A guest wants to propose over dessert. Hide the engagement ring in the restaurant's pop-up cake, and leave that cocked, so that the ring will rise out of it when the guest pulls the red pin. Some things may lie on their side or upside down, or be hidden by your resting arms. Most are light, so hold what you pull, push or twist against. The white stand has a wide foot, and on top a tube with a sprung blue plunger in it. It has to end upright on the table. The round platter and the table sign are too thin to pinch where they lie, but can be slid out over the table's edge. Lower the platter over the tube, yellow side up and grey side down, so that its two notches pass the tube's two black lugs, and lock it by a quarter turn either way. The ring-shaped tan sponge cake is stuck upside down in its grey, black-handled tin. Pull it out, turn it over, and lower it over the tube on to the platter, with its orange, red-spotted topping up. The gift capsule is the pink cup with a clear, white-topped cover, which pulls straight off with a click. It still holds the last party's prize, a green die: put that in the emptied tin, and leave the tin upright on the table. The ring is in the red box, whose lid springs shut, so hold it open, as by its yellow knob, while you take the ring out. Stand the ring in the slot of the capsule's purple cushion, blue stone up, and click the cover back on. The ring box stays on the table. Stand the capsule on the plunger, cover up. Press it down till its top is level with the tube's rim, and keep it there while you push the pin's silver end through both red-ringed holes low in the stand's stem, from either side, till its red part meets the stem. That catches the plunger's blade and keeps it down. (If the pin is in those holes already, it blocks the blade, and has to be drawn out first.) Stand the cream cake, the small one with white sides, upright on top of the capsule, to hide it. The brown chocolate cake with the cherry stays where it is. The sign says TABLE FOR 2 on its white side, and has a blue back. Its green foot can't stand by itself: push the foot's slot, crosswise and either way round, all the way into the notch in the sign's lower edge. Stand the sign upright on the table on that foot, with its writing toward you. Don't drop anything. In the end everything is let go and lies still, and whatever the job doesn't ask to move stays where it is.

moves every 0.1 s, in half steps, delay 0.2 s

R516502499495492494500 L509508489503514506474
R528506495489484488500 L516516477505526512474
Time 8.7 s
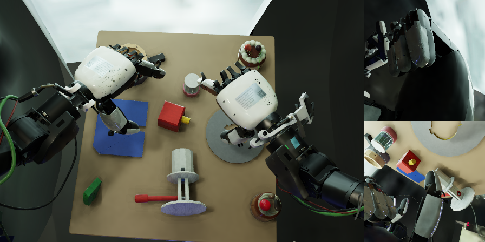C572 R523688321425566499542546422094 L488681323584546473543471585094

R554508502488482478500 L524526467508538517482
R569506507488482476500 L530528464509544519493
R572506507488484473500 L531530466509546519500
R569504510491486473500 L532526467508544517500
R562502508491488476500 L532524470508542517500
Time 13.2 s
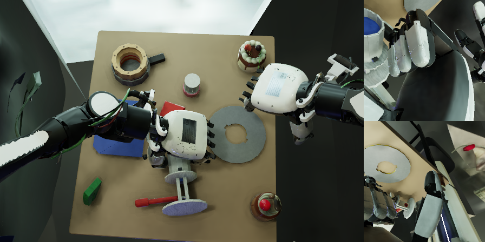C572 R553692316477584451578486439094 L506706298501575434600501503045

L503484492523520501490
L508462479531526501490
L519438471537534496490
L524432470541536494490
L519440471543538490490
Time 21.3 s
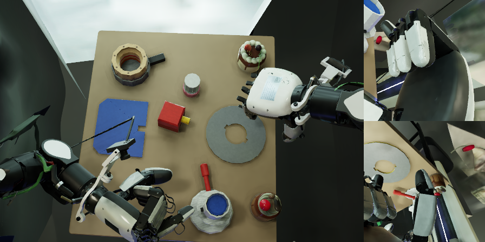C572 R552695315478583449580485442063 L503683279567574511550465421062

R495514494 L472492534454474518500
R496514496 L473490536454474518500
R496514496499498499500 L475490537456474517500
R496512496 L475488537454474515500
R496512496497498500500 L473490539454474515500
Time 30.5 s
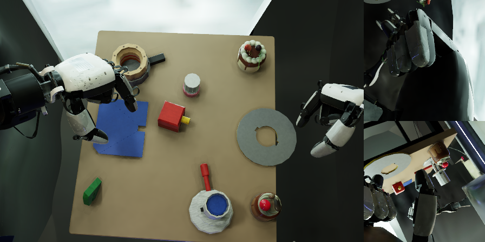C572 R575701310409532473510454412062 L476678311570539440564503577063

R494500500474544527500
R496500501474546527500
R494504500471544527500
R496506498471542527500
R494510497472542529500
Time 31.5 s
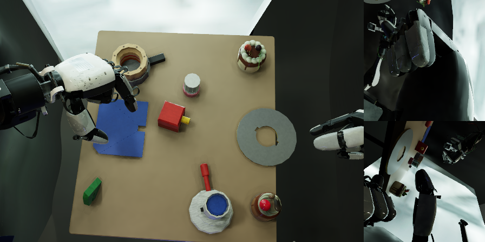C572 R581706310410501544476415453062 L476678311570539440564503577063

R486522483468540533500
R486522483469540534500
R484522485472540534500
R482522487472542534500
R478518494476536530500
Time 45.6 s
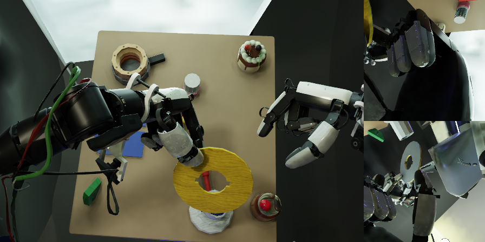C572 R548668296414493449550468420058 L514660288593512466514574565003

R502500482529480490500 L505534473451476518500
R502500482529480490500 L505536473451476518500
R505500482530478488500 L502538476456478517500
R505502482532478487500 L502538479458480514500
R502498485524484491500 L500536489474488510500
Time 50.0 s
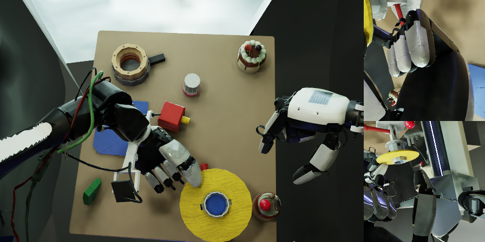C572 R549669290433529432568487427058 L515689284599498484502600499003

L504514499
L504514499500504500500
L504514499499506501500
L506514500499508501500
L504512502500508500500
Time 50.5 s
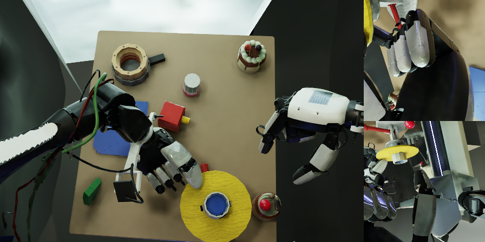C572 R549669290433529432568487427058 L515691284598498481502600500003

L506512500500508500500
L506514500499508501500
L506514500499508501500
L503512500499502501500
L501510499
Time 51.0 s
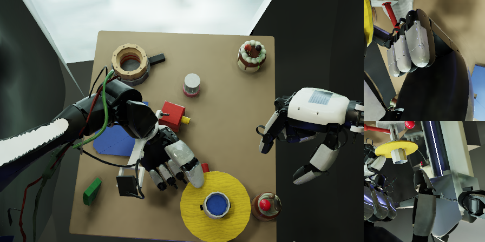C572 R549669290433529432568487427058 L516695284597498474502600500003

L496506496500492500500
L495504494500486500500
L492504494500484500500
L486504494500486500500
L486504494501486501500
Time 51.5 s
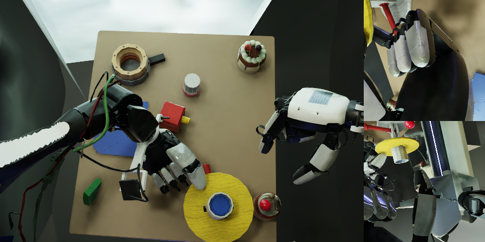C572 R549669290433529432568487427058 L517695283598497482503600499003

L488502492501486501500
L490502493500490500500
L490504495500492500500
L496508498500500500500
L497512500500508500500
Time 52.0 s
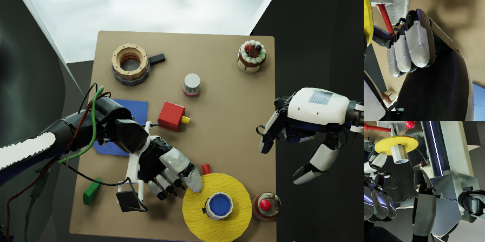C572 R549669290433529432568487427058 L515697283600497492502600500003

L499510501499506501500
L501508501
hold
hold
hold
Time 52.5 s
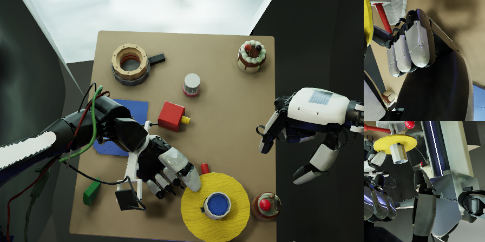C572 R549669290433529432568487427058 L515698283599497489503600499003

hold
R479504492503488503500
R458510482506476503500
R430516469507462507500
R417522460507452507500
R412524456505450509500
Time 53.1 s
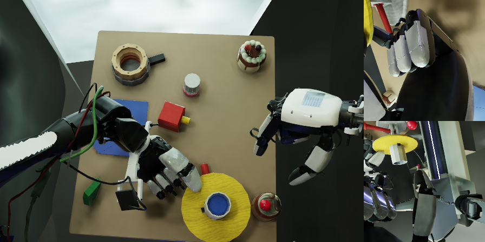C572 R544671288441532426576492436058 L515698283599497489503600499003

R412526456505450509500
R424522462504458507500
R436518469503466506500
R461510482501480504500
R482506489499492501500
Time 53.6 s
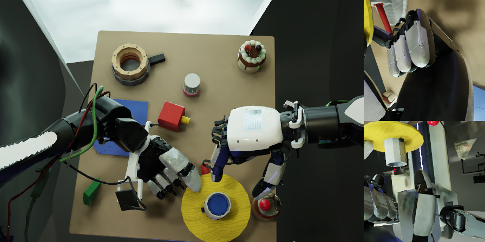C572 R527676280468535412594500466058 L515698283599497490503600499003

R496502496
hold
hold
R499512496
R496522490
R496528484
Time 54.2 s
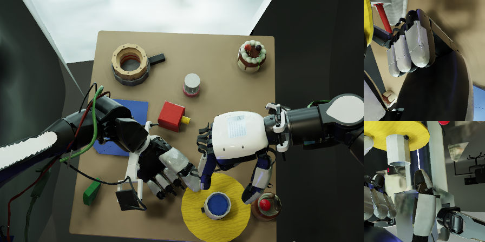C572 R525677278471535411595501470058 L515698283599497490503600499003

R496526481
R495526483
R496526484
R495528483
R495528483
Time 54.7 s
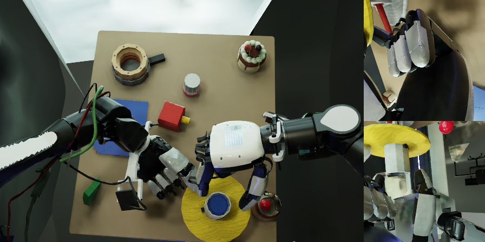C572 R524683276471535411595501470058 L515698283599497490503600499003

R496518487
R497508491
R497500497
hold
hold
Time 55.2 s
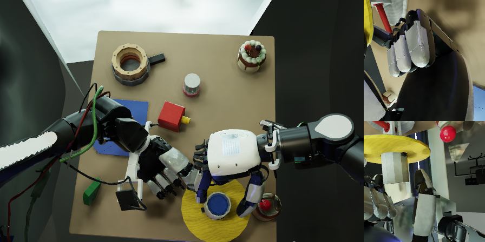C572 R524686274472535411595500470058 L515698283599497490503600499003

hold
R499500499501500501460 L500502500511500509500
R500500500500500500460 L500502500523500516500
R500500500500500500460 L497500500532504520500
R501500499500498500460 L494500497530504521500
R501500499500498500460 L496502496530504524500
R501500499500500500460 L496506496532504522500
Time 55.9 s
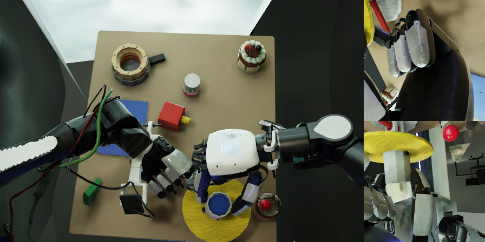C572 R523686274471535411595501469045 L516698283599514492488598516003

L496506496521506513500
L495504494508506506500
L494506497
L493506498
L493506498
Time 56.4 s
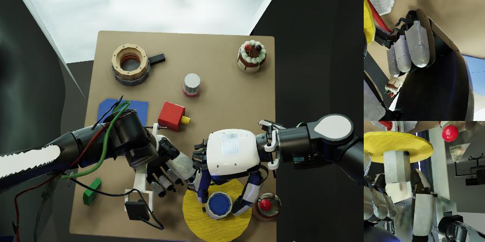C572 R523686274471535411595501469045 L516698283598521494481595527004

L493506498
L493506498
L493506498
L493506498
L493506498
R500500500500504500490 L493506498500498503500
R500500500500508500490 L492508497500496503500
R501502499500510500490 L490508495500494503500
R503502500500510500490 L489510497500492503500
R500500500500510500490 L487510495501492504500
R500500500499512499490 L487512495501492504500
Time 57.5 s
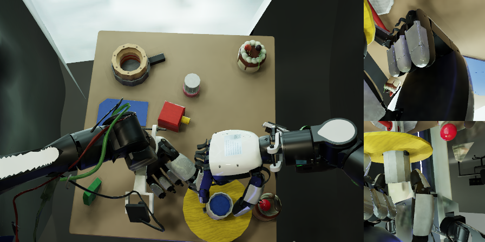C572 R524686274466535412594501465045 L516698283598521497481595526004

R499500501501516499490 L486510494496488498500
R499502501501520499490 L485508492490486493500
R500502503500522500490 L483506491485482490500
R500500506500524500490 L481504491482480489500
R501500507500530497490 L479502489482478487500
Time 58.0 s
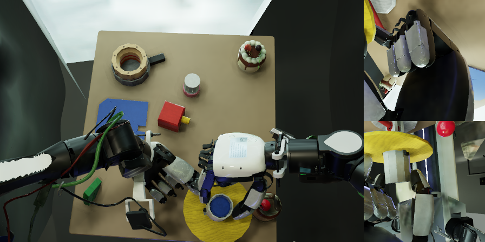C572 R523686273457534417589501455045 L516698282599515507484597520004

R504502507500534497490 L479500487482476484500
R508502506500536497490 L481500485485472487500
R511502506499538496490 L484500482489470491500
R514502506499538496490 L485500478494472497500
R514502506499538496490 L487500477497474500500
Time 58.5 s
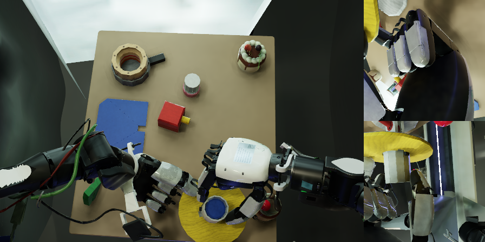C572 R522686272438533429576502435045 L513698281596505528493600507003

R515502505497538497490 L487500474497476500500
R514502503497538497490 L488502473497476500500
R513502502497538497490 L491502470497476500500
R511500500497538497490 L493502469496476501500
R511500500497536497490 L496502466496478501500
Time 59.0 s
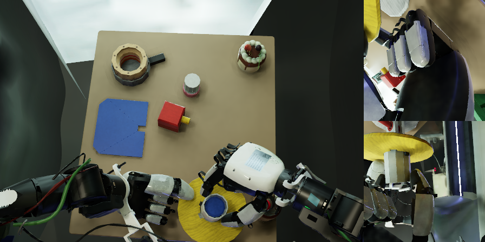C572 R522686273420534451553503415045 L511698280585503552493600505003

R510500502496536498490 L496502466496478501500
R510500502497522500490 L497502470496488501500
R507500502497508500490 L501502475
R510502507 L501502483
R510500510 L501502486
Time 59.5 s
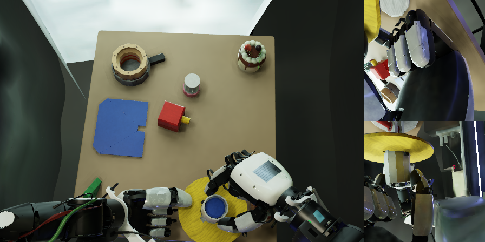C572 R522686272412534467535501406045 L510698277576504565492600504003

R510502510 L501502486
R510502510 L501502486
R508502509 L500502489
R510502507 L502502490
R508502509 L500502492
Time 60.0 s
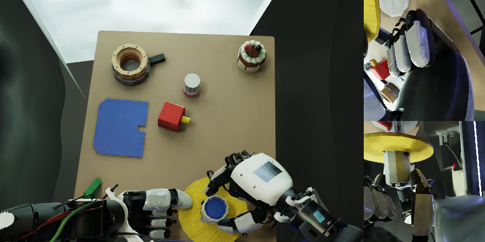C572 R522686272412533467535500406045 L510698276576504565492600503003

R507500507 L502502493
R505500506 L502502493
R505500506 L502502493
R505500506503510497490 L500502492499494501500
R507500504503518497490 L499502487499486501500
R507500502501520499490 L501502483497484500500
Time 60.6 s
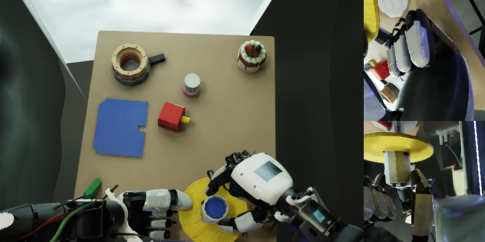C572 R522686272411533469533500406045 L510698276575504566492600503003

R507500499501520499490 L501502483497484500500
R504500499500512500490 L502504487499490501500
L502504490
L502502496
hold
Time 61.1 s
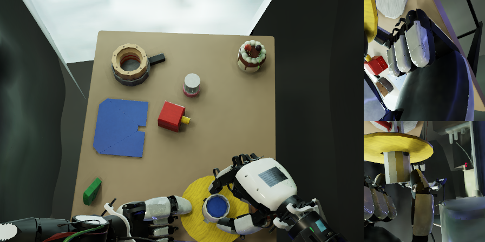C572 R523686272408534479522500402045 L510698274568505574491600502003

hold
R501500501501488501490 L500502500499502499500
R500500503501472501490 L501502501499504499500
R500502503501464499490 L500502506499504499500
R498502504503462497490 L497502511500504500500
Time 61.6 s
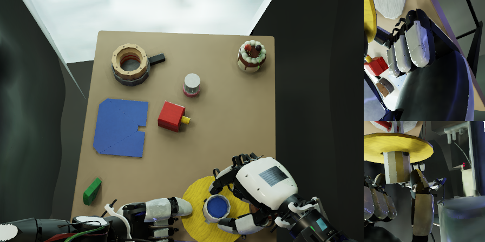C572 R524686272411533470532500405045 L510698272570505571492600501003

R494502503503462497490 L495502515501504501500
R491502503501460499490 L494500520501504501500
R492502500501474499490 L492500524
R492502500503490500490 L491500528504496502500
R490502495 L491500525504496502500
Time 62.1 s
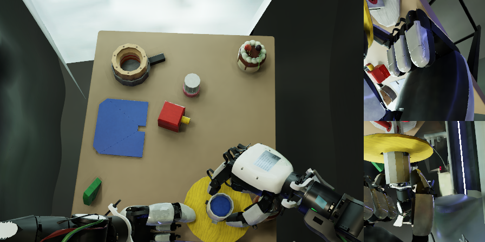C572 R525686273420534450553500415045 L512698270575506566493600499003

R492502494 L492500524504494502500
R490502493501494499490 L492500521504496502500
R489502488500494500490 L494502517
R490500490 L494502514
R493500493 L494502511
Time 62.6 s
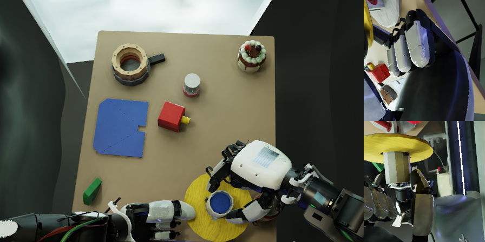C572 R525686274420534450553501415045 L511698271575505566493600501003

R493500493 L495502510
R495500494 L495502510
R495500494 L496502507
R496500496 L497502503
R496500496 L499500501
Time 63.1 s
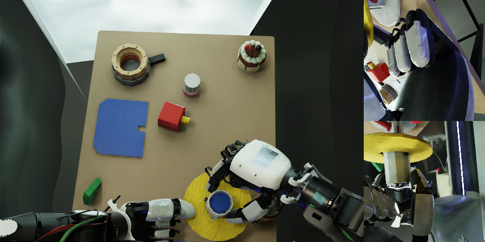C572 R524686274421535450554501416045 L511698272574505567493600501002

R496500496
R497500497
R497500497
R497500497
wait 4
R500500497500500500524 L500500500500500500524
R500500497500500500524 L500500500500500500524
R500500497500500500520 L501500499500500500518
R508502509501502499512 L513492485497504494511
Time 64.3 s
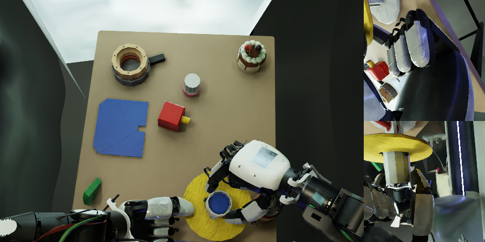C572 R523686272422533448556501417050 L509699275572506569489599502011

R511500515503504497508 L518490481497506491508
R509500513503504497506 L513492485497504494506
R505500506501502499505 L509496489499504499505
R503500503500500500505 L504498493501502499505
R503500503 L503498497500500497505
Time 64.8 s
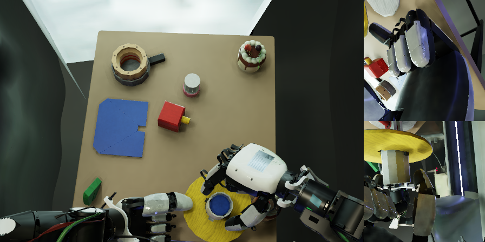C572 R523687273422534448556501417057 L509699274572506569490600502017

hold
hold
R508480506 L483498499
R517462512 L466494499
R523448522 L453492500
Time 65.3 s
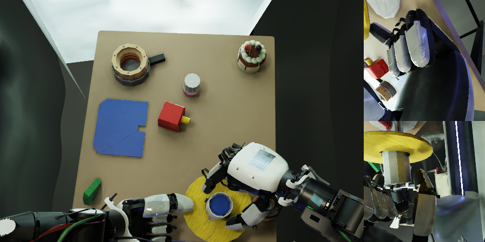C572 R524685272422533447556499417058 L509698273574505568492600501018

R529446525506502497500 L446492507
R529462534516498493500 L454492524512506508500
R528478542527492491500 L466494540524514511500
R521498543531484490500 L482496560532522514500
R514510544534478490500 L493500575538528517500
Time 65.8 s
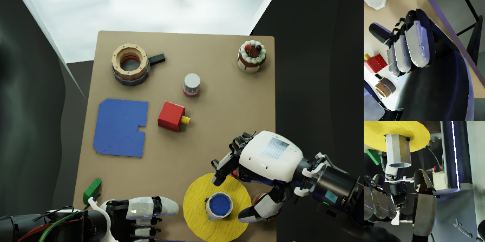C572 R529677277425540447559503419058 L501697274578504563489599508018

R508518547537476490500 L503498582540530520500
R504520545537474493500 L511498580540530520500
R503524544536474491500 L519494576538532517500
R504528543536474491500 L520494574538532517500
R504530540536474491500 L517492577538532517500
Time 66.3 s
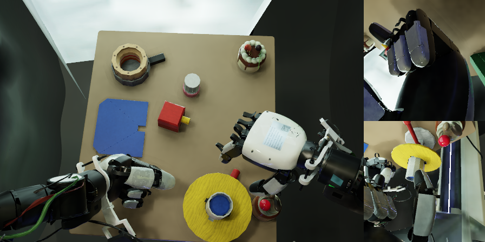C572 R533680289440564452574522437058 L501697289593502537481588544018

R506532538536474491500 L516492573539532518500
R506532538536472491500 L514490574539532518500
R507532537534472490500 L513490573538532520500
R509532539537474490500 L513490575538532520500
R509532539537474490500 L514488574538532520500
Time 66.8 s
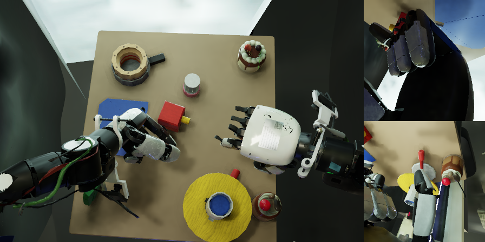C572 R536686300457583466588531464058 L503696305599512509485564575018

R507534537536474491500 L516490573538532520500
R507534537536474491500 L519490573538532520500
R507534537537474493500 L520492571536532521500
R507536537539474491500 L523492572535532520500
R509538536536476491500 L524496570535534520500
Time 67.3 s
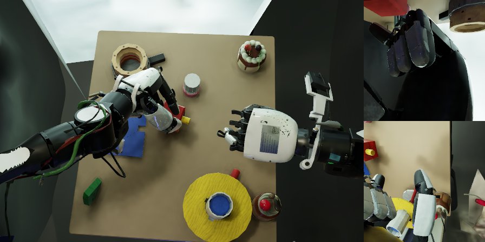C572 R539692310469595491595531496058 L505695322593534487501535594018

R509538536536476491500 L524498567535534522500
R509536533536476491500 L523504566533534521500
R507536531536476491500 L523506563533532518500
R505532526529480493500 L518510552528526515500
R503528521521484494500 L511514541522522515500
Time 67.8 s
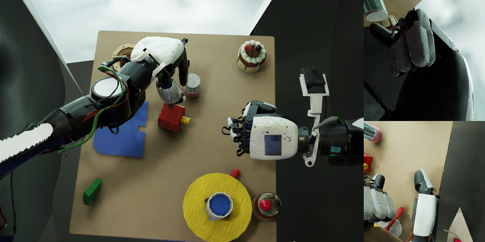C572 R542699320476595522595518526058 L509695339577559475527505596018

R500518508510490496500 L508512523510512507500
R499510501 L504506507
R497506497
R497504497
R497504497
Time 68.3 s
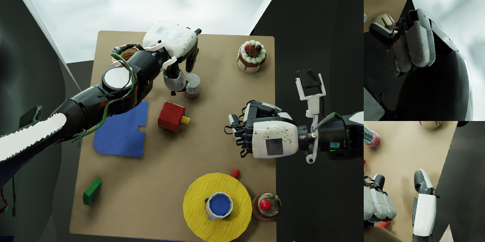C572 R543702323477593528594513533058 L510697343572564474534500594018

R497504497
R497504497
hold
hold
hold
hold
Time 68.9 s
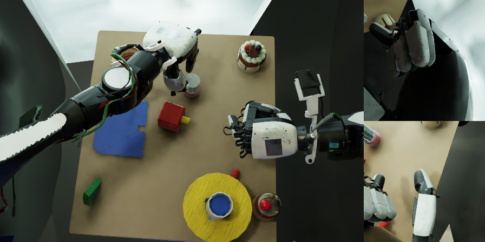C572 R542702322477593527593513533058 L510697343572564473534500594018

L500500500500500500536
L499500501500500500536
L500500500500500500528
L500500500501500501516
L500500500501500501510
L500500500500500500507
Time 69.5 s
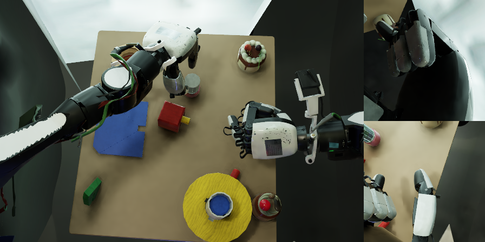C572 R542702322477593527593513533058 L510697343572564473534500594047

L500500500500502500506
L500500500500500500505
hold
L504518499
L506534497
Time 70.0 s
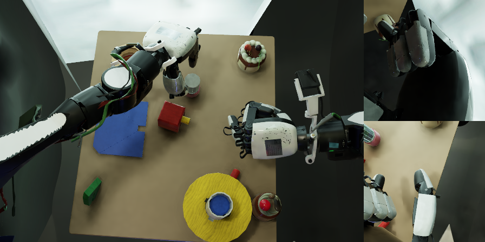C572 R542702322477593527593513533058 L510697343572564473535500594050

L506548495
L509550495
L506534497
L504516496
hold
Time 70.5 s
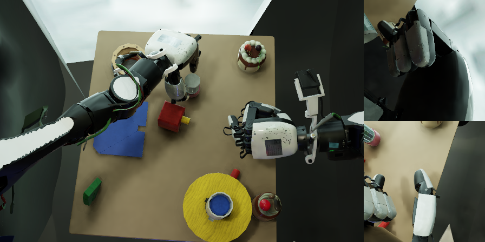C572 R542702322477593527593513533058 L511706343572564474534500594050

hold
hold
L501498501500502500460
L501498501500500500460
L501498501500500500460
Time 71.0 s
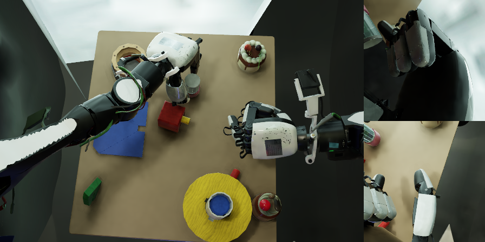C572 R542702322477593527593513533058 L511706342572564473535500594043

L500500500500500500473
L500500500500500500473
L500500500500500500473
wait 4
R500500500501500501496 L500482500
L500464500
R490504504504500499500 L514460498503512497490
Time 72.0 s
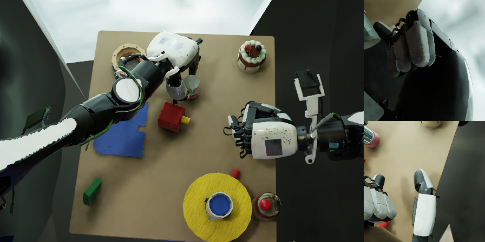C572 R542702322477593528593513533058 L511705342571565473535501594031

R481508509510498499500 L524464497506522495490
R476510512513496499500 L536478494506536495490
R470512509513496499500 L544488494506546495490
R473512512513494502500 L548492493503550494490
R476510512513492505500 L558492487500552494490
